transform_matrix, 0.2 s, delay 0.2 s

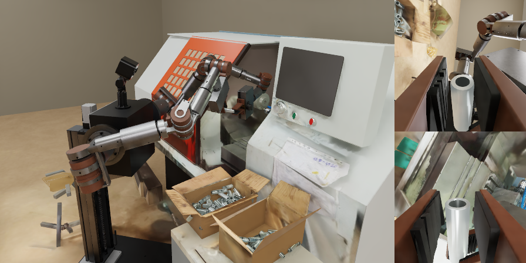R 515 146 413, 12 61 -79, 15 77 62, 23. L 574 148 404, -34 -92 -18, -4 -18 98, 17. Base. Head 16 28. Camera 758 -1310 832, -23 91 -34, 97 25 0
right matrix: -0.982 0.151 0.115 0.515 0.190 0.772 0.606 0.146 0.003 0.617 -0.787 0.413; gripper: 0.023
left matrix: 0.939 -0.039 -0.341 0.574 -0.342 -0.179 -0.922 0.148 -0.025 0.983 -0.181 0.404; gripper: 0.017
base: 0.000 0.000 0.000
head: 0.279 0.488

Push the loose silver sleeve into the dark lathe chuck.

right matrix: -0.982 0.151 0.115 0.514 0.190 0.772 0.606 0.145 0.003 0.617 -0.787 0.416; gripper: 0.032
left gripper: 0.000
